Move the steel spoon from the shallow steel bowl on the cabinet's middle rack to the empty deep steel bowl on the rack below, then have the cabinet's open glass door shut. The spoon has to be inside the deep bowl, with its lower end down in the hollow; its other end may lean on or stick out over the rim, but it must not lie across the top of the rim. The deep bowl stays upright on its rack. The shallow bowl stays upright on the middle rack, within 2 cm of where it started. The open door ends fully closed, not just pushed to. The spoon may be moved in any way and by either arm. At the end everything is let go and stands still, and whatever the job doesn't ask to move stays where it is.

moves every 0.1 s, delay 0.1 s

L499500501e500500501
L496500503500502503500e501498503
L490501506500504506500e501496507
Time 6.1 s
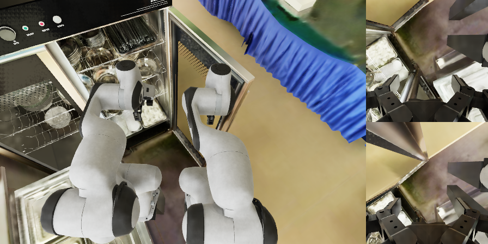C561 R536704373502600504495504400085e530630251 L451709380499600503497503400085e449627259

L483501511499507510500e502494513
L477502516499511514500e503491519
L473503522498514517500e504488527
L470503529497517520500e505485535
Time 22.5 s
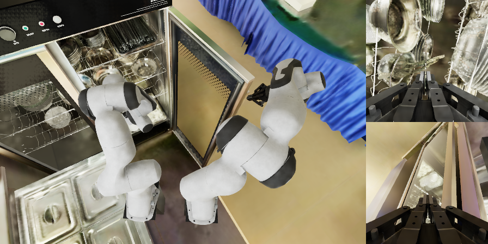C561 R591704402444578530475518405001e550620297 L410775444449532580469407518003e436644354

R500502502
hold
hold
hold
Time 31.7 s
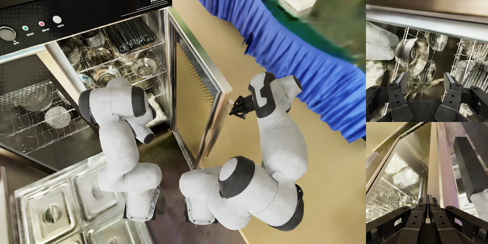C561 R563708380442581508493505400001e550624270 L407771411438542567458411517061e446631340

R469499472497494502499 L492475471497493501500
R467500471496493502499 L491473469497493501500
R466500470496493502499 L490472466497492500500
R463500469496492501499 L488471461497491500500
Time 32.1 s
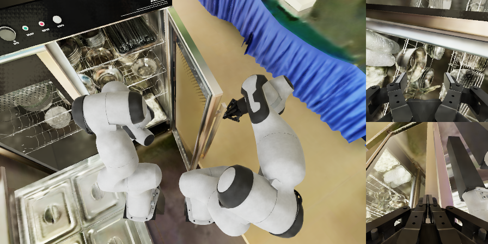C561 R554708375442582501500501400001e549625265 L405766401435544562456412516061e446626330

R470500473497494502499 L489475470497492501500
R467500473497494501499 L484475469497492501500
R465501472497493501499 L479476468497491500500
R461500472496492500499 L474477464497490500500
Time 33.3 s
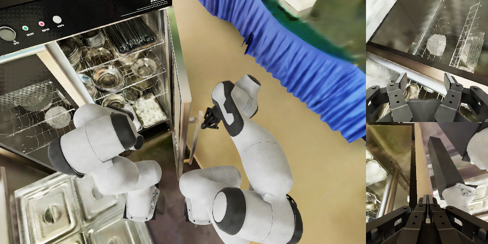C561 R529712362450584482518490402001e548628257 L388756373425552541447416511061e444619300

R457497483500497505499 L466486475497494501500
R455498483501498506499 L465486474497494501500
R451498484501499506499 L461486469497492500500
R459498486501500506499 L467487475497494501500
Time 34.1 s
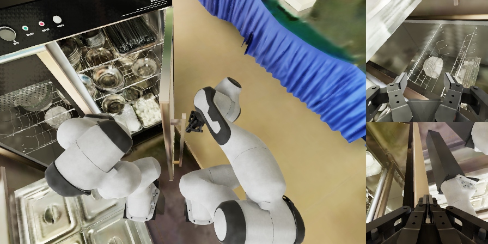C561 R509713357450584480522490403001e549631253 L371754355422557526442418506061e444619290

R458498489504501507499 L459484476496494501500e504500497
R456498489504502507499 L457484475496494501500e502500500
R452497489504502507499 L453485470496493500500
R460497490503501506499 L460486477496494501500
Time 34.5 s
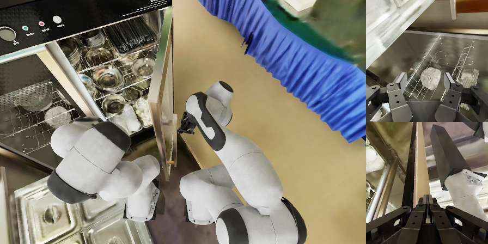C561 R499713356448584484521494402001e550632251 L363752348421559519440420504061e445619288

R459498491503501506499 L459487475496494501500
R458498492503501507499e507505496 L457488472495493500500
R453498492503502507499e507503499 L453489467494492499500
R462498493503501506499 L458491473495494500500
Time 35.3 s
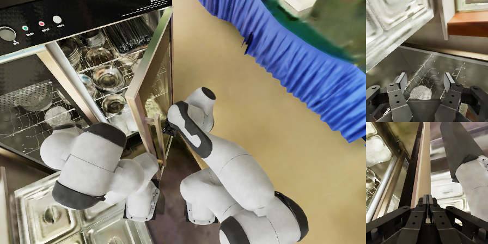C561 R479714356444583492519503402001e552633251 L347746333420560507439420498061e445619286

R457500498501501505499 L466501479494495498500
R453501500501501505499e494485524 L476504488495497498500
R452503502501501505499e490483527 L481504493495498498500
R448504504501501504499 L483504494495498499500
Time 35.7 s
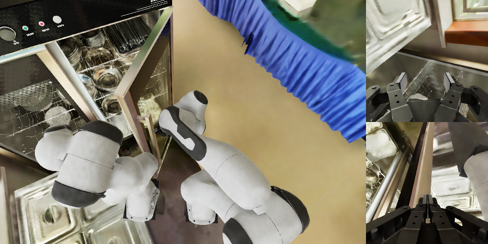C561 R469714356442581497517508402001e553632253 L342745329421561503439421496061e443619287

R446504506501500504499 L482502494495498499500
R449504507501500503499 L484502495496499499500
R446504510501500503499 L488503496497499499500
R444505512501500503499 L494504497
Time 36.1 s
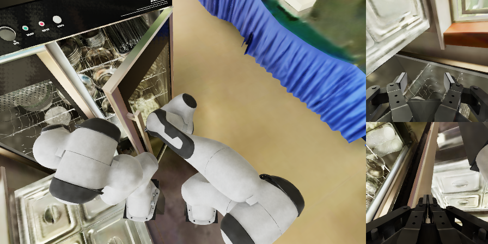C561 R457715358440580502514514402001e550628259 L338745328421561500439421498061e441619290

R448505512500500503499 L499503498
R446506514501500503499 L502501500
R445507516501500503499 L503499501
R449507516502500503499 L502497501
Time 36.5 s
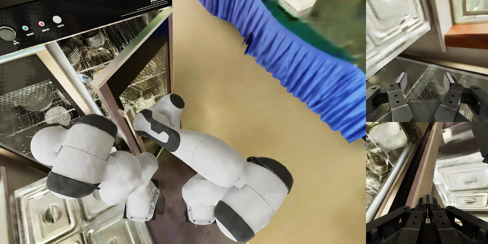C561 R446715361440579506513517402001e546623267 L337747327422562498438422499061e439619292

R448509518502500503499 L502497501
R447509520503500503499 L502497501
R451509519503500502499 L502497501
R450509521503500502499 L502497501
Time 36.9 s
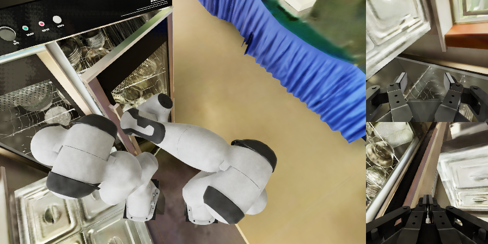C561 R433715366439578511511522403001e537620279 L337747327422562498438422499061e439619292

R449510523503500502499 L502497501
R452509523503500502499 L502497501
R451510525503500502499 L502497500
R450511528504501502499 L502497500
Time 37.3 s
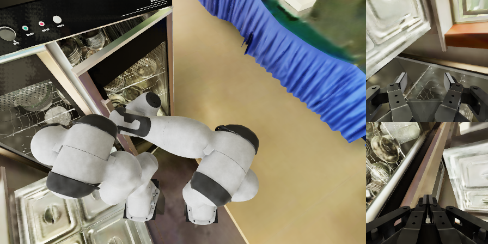C561 R423716371439578515510526404001e530619287 L337747328422562498438422499061e439619292

R454510526503501502499 L502497499
R454511529504501501499 L502498499
R453512531504501500499 L502499499
R457511530504501500499 L503500499
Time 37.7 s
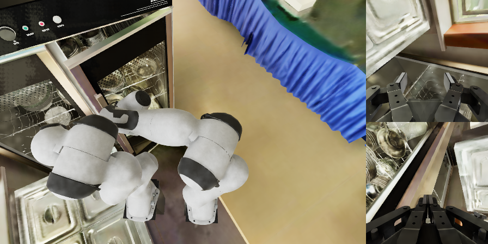C561 R412717378438576519508530405001e521619297 L337746328422562499438422499061e440619292

R456511532504502500499 L502500500
R458511533504502500499
R460511532503503500499
R469511525
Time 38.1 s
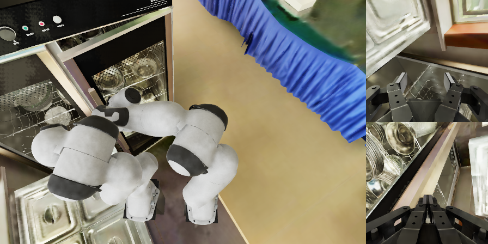C561 R400718387439575525507536407001e513622306 L337746328422562499438422498061e440619291

R474510523501502500499
R478509521502502500499
R480507520
R482507518
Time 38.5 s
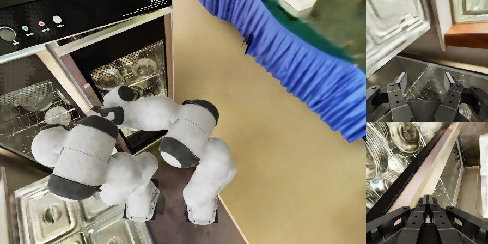C561 R394719392440575527506538408001e508625312 L337746328422562499438422498061e440619291

R484507517501502500499
R485507516
R486507515501502500499
R486508515
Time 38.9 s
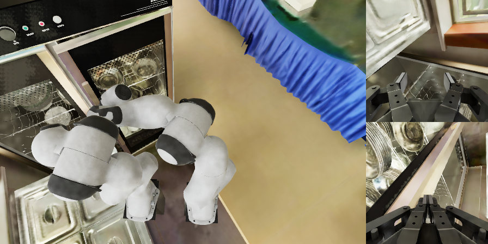C561 R391719395440575528505539408001e505626314 L337746328422562499438422498061e440619291

R486508514502501500499
R488508513
R490508511
R492507509
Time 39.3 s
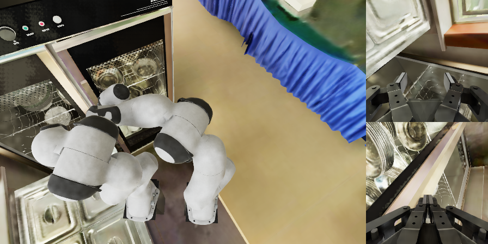C561 R389719397440574530505541409001e503627316 L337746327422562499438422498061e440619291

R494507508
R495506507
R495506507
R496505505
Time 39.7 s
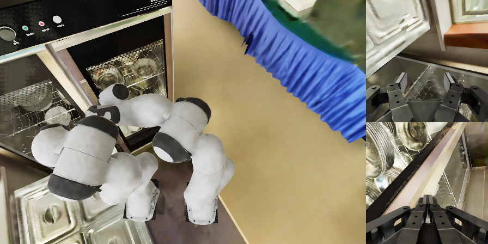C561 R388720398440574530505541409001e502628316 L337746327422562499438422498061e440619291

R498503504
R499501502
hold
R501498499
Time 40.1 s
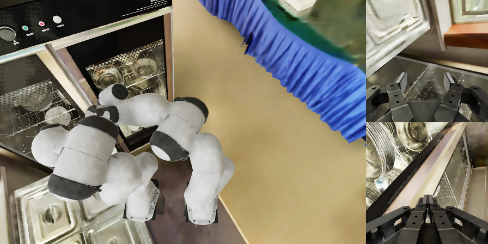C561 R387721400440574530505541409001e501629318 L337746327422562499438422498061e440619291

R502498498
R502498498
R502498498
R502498498
R502498498
R502498498
R502498498
R502498498
R502498498
R502498498
R502498498
R502498498
R502498498
R502500498
R502501499
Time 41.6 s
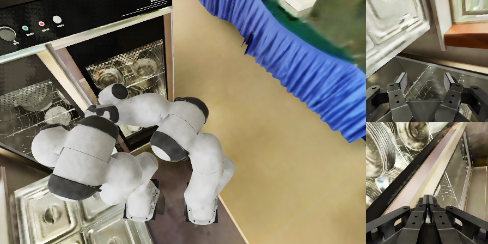C561 R387720400440574531504541409001e501629317 L337746327422562499438422498061e440619291

R502502499
R502502499
R501502500
hold
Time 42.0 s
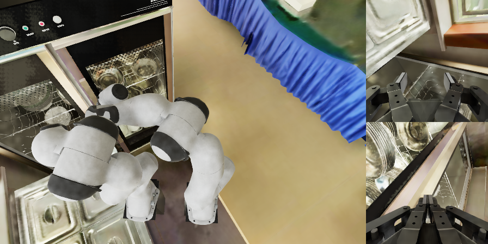C561 R388721399440574531505541409001e501629317 L337746327422562499438422498061e440619291

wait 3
R498500502
R496500505
R494500507
R492500509
R490500511
R489501512
R487502513
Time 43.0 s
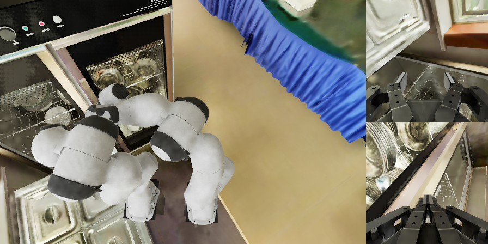C561 R388720400440574531504541409001e501629317 L337746327422562499438422498061e440619291

R486503514
R484503516
R482504517
R481504518
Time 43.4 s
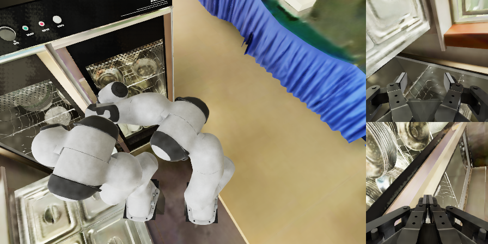C561 R387720401440574530505541409001e501629318 L337746327422562499438422498061e440619291

R481505518
R481505518
R481505518
R481505518
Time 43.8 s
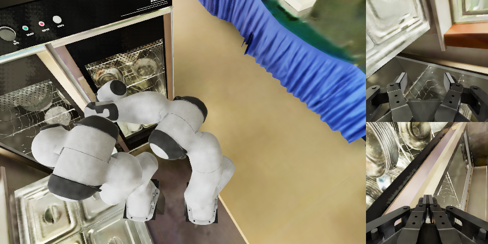C561 R385720403440574530505540409001e500630319 L337746327422562499438422498061e440619291

R500500500
R500500500500500500499
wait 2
R509493494
R518485489
R527478483
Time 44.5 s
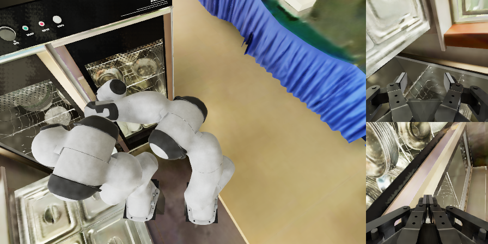C561 R386719403440575529505540409002e501629318 L337746328422562499438422498061e440619291

R533474480
R537473478499500500540
R538474477499500500540
R528483482499499499540
